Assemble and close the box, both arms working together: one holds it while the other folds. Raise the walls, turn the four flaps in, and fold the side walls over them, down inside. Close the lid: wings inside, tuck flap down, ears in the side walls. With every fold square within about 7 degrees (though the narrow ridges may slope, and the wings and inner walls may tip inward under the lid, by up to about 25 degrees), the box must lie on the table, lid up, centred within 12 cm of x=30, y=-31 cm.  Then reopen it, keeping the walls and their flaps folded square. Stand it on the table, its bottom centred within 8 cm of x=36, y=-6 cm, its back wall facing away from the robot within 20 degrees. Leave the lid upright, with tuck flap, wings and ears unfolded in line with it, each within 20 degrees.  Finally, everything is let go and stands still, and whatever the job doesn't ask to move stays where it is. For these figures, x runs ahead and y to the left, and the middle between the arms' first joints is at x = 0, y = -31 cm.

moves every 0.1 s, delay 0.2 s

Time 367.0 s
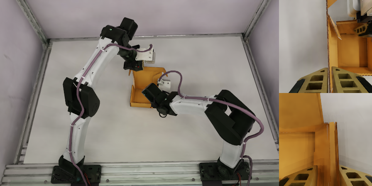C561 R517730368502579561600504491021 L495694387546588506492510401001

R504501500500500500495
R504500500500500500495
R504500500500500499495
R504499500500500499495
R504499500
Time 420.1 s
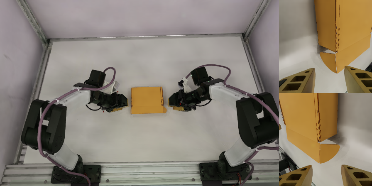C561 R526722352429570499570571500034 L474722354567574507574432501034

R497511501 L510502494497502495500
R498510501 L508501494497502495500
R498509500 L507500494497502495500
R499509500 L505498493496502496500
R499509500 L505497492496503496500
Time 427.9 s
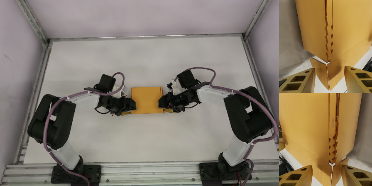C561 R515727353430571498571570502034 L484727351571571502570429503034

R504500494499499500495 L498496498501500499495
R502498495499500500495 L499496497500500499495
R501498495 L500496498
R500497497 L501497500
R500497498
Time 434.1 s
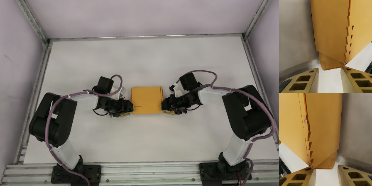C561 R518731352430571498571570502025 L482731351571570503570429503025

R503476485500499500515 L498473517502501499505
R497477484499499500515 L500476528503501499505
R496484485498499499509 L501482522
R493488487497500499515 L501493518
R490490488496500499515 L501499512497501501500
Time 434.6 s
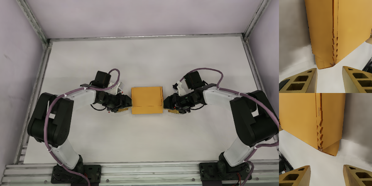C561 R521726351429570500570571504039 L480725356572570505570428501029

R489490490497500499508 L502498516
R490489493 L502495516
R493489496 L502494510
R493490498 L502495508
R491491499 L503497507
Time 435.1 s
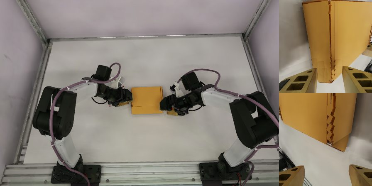C561 R518725348429570497570571503053 L480726363571570504570428501029

R489492500 L504497509
R490492502 L504497507
R490493505 L504497505
R489494507503502499500 L505498503
R490494508503502499500 L504498502
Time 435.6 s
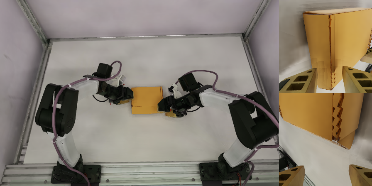C561 R516725347429570495570571501053 L481726365571570503570429501029

R492494508503502499500 L504496502
R494495509503502498500 L504495503
R495495508503502498500 L505495503
R495495508503501498500 L504495503
R495495507503501498500 L504495503
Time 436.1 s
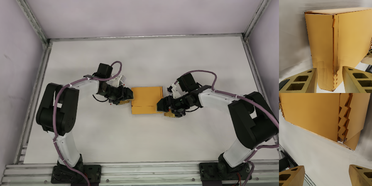C561 R515725347429570495570571501053 L481727365571570503570429502029

R496496506 L503495502
R498499503 L502497500
hold
L500500498
L500500498
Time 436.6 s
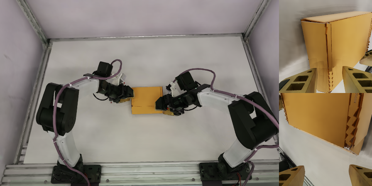C561 R513724348430571497571570502053 L482726367572570504570428501029

hold
hold
hold
hold
R498500499 L502502500
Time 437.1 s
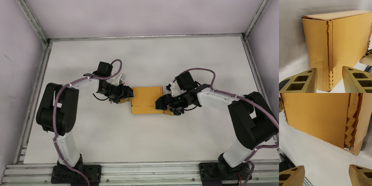C561 R513724349430571498571570502054 L481726366571570503570429503029

R497501499 L503504500
R496502499 L503505500
R496504500 L503507500
R497505502 L503507501
R499506503 L502506501
R500506504 L502505502
R500504504 L502505502
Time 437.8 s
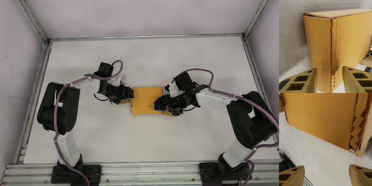C561 R512724348430571497571570503054 L482727365571570502570429504029

R500503505 L501505502
R500502506 L501505501
R500503508 L501504501
R501504510 L501504501
R502505510 L501504501
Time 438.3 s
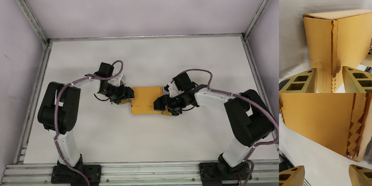C561 R511726349430571497571570502054 L482728366571570502570429504029

R502504510 L501504500
R503503509 L500504499
R503502509 L499504498
R504501508 L499503498
R504501506 L499502498
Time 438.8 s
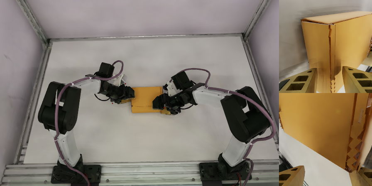C561 R511727351430572496572570502054 L483728367572570503570428502029

R504500505 L499502499
R504501504 L499502499
R504501504 L499501499
R504501504 L499501499
R503500503 L499501499
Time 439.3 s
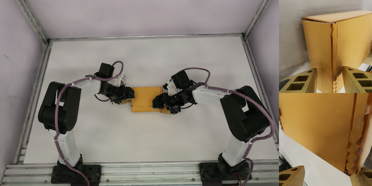C561 R511727352430572496572570502054 L483728366572570503570428502029

L499501499
L499501499
L499501499
L499501499
L499501499
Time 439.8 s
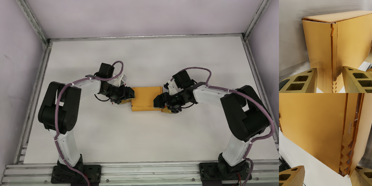C561 R512728353431572497572570503054 L483728366572570503570428502029

L499501499
L499501499
R499499500 L499501499
R499500501 L499501499
R499500502 L499501499
R500500503
L499501499
hold
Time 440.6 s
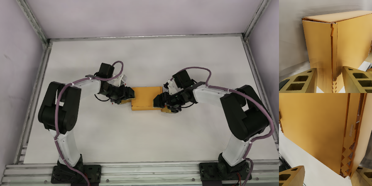C561 R511728353430571497571570503054 L483728366572570503570428502029

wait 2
R501500497
R502499494
R508496493
R514494492
R519491496
R521489498
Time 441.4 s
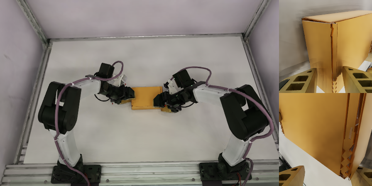C561 R511728354430571497571570503054 L483728366572570503570428502029

R515488505
R508487511
R502489510
R501499505496498499500
R502507498493499498500
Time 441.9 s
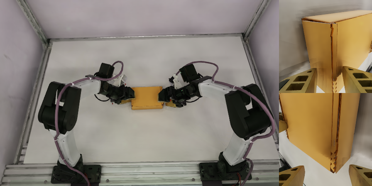C561 R517724359429571500571571504054 L483728366572570503570428502029

R502508499493499498500
R501505498494500499500
R499503498495500499500
R497503495495500499500
R497503494494500498500
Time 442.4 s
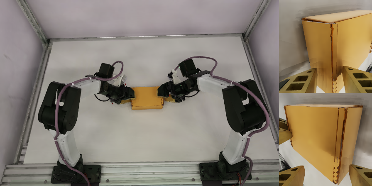C561 R516723365429570500570571505054 L483728366572570503570428502029

R496504492494500498500
R495504491494500498500
R496505490494500498500
R495505489494500498500
R495504489494500498500
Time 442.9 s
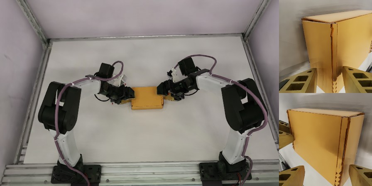C561 R515723367429570501570571506054 L483728366572570503570428502029

R496504489494500498500
R497504490494500498500
R498504490494500498500
R498505489494500498500
R499504490495500498500
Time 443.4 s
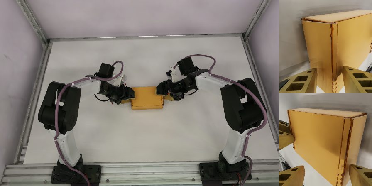C561 R514723367428570500570571506054 L483728366572570503570428502029

R499504491496500499500
R498503492497500499500
R499503493
R499503494
R499502494
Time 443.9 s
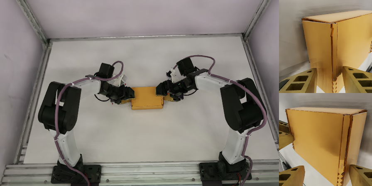C561 R514723366429570500570571504054 L483728366572570503570428502029

R499502494
R499502494
R499502494
R499502495
R499501496
hold
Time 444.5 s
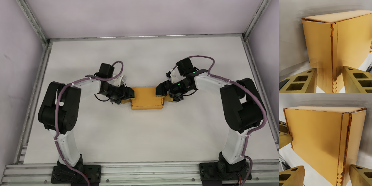C561 R514724365430571499571570503054 L483728366572570503570428502029

R500498500
R500498500
R500498501
R500497502
R500497502
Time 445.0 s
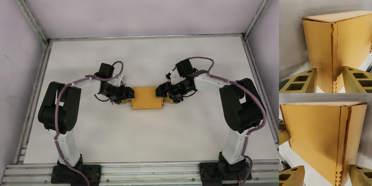C561 R514725364430572498571570502054 L483728366572570503570428502029

R500497502
R500497502
R500497502
R500497502
R499497502
R497496502
R497496502
R496496502
R496496501
R496496501
R496496501
R496496501
R496496501
R496496501
R496496501
R497496501
R497496501
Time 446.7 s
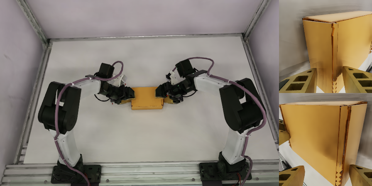C561 R514725364430571497571570501054 L483728366572570503570428502029

R497497501
R497497502
R497497502
R497497502
R498497502
R498497502
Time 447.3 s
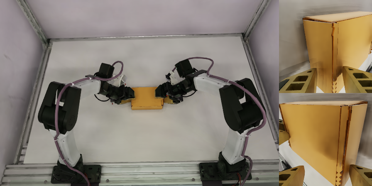C561 R514725364431572497572569501054 L483728366572570503570428502029

R497496502
R496496502
R495496502
R495496503
R495496503
R495496503
R496496504
R496496504502499502500
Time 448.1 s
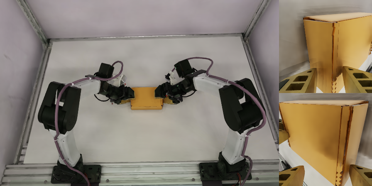C561 R513725363431572496572569500054 L482728366572570503570428503029

R496496504502499502500
R496496504502499502500
R496496504502500502500
R496496505502500502500
R497496505503500502500
R497496505503499502500
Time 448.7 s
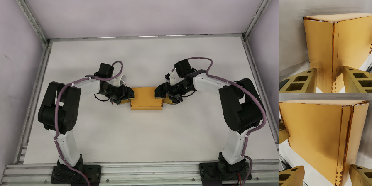C561 R513725363431573496573569500054 L482728366572570503570428503029

R497496505503499502500
R497496505503499502500
R497496505503500502500
R504496505503500502500
R511496505503500502500
R521494504503499502500 L498498500
R530492504503500502500 L494495500
R537491504513492499506 L494491498
R543494503524485493506 L494487495
R541502502531480488510 L495487491
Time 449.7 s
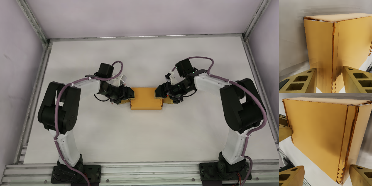C561 R514722363428569495569572505055 L482728366572570503570428502029

R538511499534478484507 L496486488501502500500
R537521498535478481510 L498486488502503499500
R537525499537478479507 L500485488502505499500
R535523505540478479510 L501485492502504498500
R533520509543478480507 L501485495502503498500
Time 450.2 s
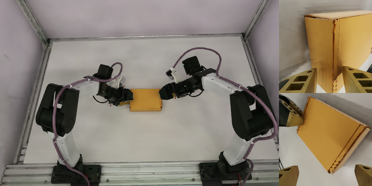C561 R518716363428569502561562550070 L481728363570572502572430502030

R531518511544477481510 L501485497502502497500
R531518512544478481507 L502485498502502497500
R528519514543479481507 L502485498502501497500
R524520515542480481500 L502485498502501497500
R521520516542481482505 L503485500502501496500
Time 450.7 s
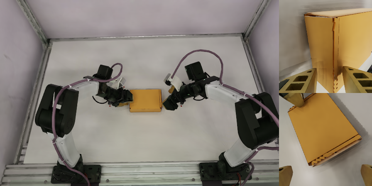C561 R521717362431572512543527586084 L480728362569572501572431501030

R521519517542482482500 L504487504503501496500
R521518518542482483505 L504490505503501496500
R520515520543483483500 L504492505502501496500
R521513519532490486500 L504492504502501496500
R522512517522498488500 L504493504502500497500
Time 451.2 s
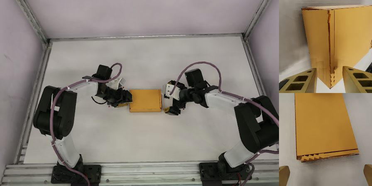C561 R520721362430568524510476597092 L480726361569572501572431500030

R524511516513504490500 L504494504
R525514512508507490500 L502495504
R526516510504509490500 L501497504
R526518509503509490500 L501498504
R524515508502509491500 L501499503
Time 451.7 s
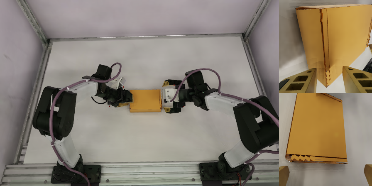C561 R519720365429563529497455589092 L480725360571571500571429499030

R520510509502508493500 L501499503
R515505509502507495500 L500500503
R508502507501504497500 L500500502
R503500504
R501499502
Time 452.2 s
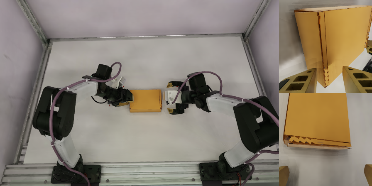C561 R524724366435568535499454589092 L481725361571570501570429499030

R500499500
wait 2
R495500497 L498504496
R492501494 L497506494499499500500
R489502492500499501500 L496507491
R490503492 L496508490
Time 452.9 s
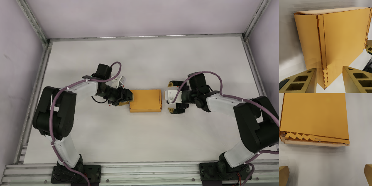C561 R525724367437569536500453588092 L481724362571570502570429499030

R489504493 L497509491
R489504495 L498510493
R488504496 L498511493
R490504496 L498513493
R493505496 L498515493
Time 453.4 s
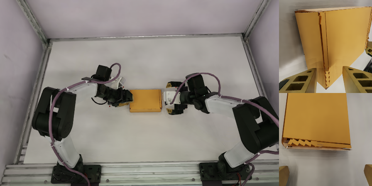C561 R523724366436568537499452588092 L481725361572570503570428498030

R495506496 L498514492497499501500
R496506496 L498514492496499501500
R495506496 L497513492496500501500
R496506496 L497512493496500501500
R498507497 L497512492496500501500
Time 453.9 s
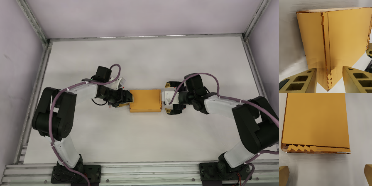C561 R521724366436567537500451587092 L481726361572569504569428498030

R500507498 L498512492496500501500
R501507498 L498512492496500501500
R501505498 L498509495497500501500
R501503499 L499507497
L499506498
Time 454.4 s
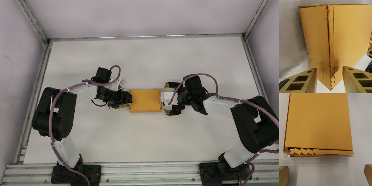C561 R521725365436567536500453588092 L480727360572570503570428499030

L499505498
L500503499
L500502499
L500502499
L499502499
L499502499
L499502499
L499502499
L499502499
L499502499
L499502499
L499502499
R496501499 L499503499
R493502499 L499505499
R493502499 L499505499
R492501500 L499505499
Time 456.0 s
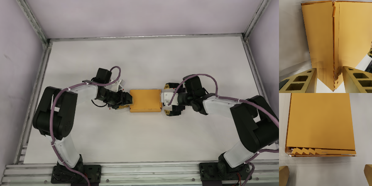C561 R521726364436568536500453588092 L480728359572569502569428500030

R491498502 L498505499
R492498502 L498505499
R492497503 L498505499
R493496505 L498505499
R493495505 L498504499
